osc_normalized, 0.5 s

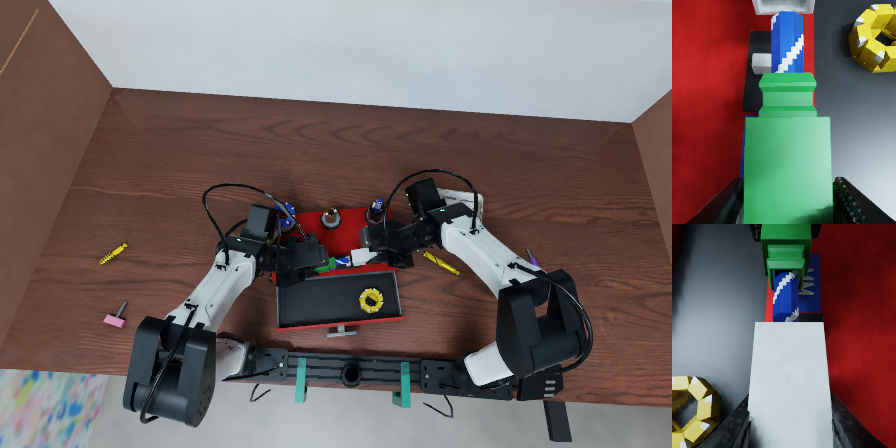R 249 -20 117, -14 70 -70, 98 20 0, 30. L 221 108 94, 13 -66 -74, -98 -20 1, 30. Camera -15 52 931, 38 1 -92, 7 -100 1

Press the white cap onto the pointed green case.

[-0.041, 0.118, -0.023, -0.007, -0.006, 0.018, 0.99, 0.000, 0.000, 0.000, 0.000, 0.000, 0.000, 1.00]
